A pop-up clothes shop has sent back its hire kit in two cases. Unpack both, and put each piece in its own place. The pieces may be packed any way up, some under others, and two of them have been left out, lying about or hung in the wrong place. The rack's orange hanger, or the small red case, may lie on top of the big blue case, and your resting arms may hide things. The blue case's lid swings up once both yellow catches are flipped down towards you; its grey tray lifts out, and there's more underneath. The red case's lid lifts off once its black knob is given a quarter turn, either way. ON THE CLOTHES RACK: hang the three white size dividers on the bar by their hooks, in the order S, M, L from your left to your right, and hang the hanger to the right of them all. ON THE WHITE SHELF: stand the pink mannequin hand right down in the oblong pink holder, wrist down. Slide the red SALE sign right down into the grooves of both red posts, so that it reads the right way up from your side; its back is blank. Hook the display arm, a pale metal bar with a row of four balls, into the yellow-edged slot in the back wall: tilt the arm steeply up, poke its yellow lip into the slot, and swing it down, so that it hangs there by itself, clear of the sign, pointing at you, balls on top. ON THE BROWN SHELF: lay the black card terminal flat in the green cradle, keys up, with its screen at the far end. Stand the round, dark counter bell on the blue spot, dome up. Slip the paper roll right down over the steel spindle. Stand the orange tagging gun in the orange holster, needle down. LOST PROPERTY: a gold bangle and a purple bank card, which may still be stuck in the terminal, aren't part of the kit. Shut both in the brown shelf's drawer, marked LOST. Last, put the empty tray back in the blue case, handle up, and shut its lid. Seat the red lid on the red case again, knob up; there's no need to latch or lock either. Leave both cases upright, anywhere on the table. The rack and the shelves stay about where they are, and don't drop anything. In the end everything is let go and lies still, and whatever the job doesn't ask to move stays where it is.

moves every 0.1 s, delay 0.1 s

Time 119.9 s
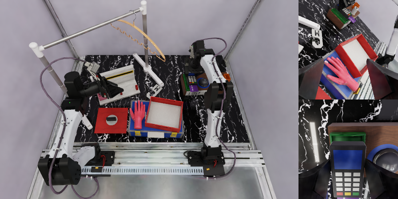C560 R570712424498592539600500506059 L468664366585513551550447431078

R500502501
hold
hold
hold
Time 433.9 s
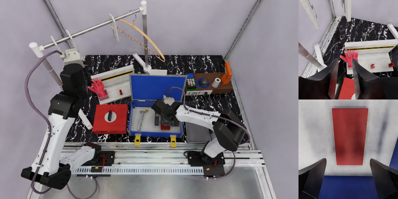C560 R526732346501594534600501497081 L427645375472525593596503528024

R500509504500500500500
R500507504
R501507502499500500500
R503507501
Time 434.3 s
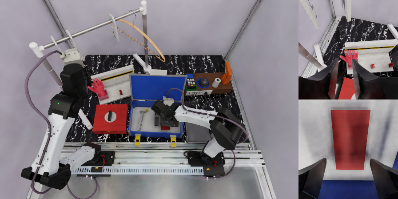C560 R526734346501594534600500497081 L427645375472525593596503528024

R504506501499500499500
R503504501
R502501502
R502500502
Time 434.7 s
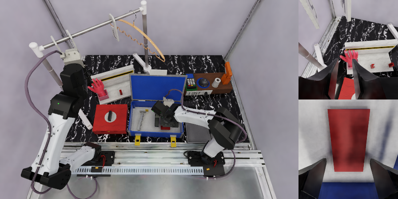C560 R527736345502594533600499497081 L427645375472525593596503528024

R501499503
R501499503
R501499502
R501499502
hold
